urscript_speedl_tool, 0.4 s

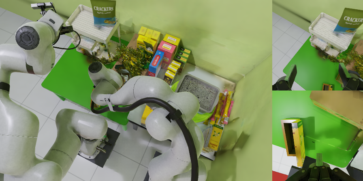R -193 1114 447, 0 100 1, 100 0 -2, 0. L -365 696 600, -11 71 70, 99 -1 17, 91. Camera 1239, 0 92 39, 100 0 0

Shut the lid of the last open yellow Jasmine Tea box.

speedl(in_tool([0.005, -0.019, 0.025, 0.00, -0.01, 0.00]), a=5) # right
rq_move(255) # right
speedl(in_tool([0.000, 0.000, 0.000, 0.00, 0.00, 0.00]), a=5) # left
rq_move(0) # left
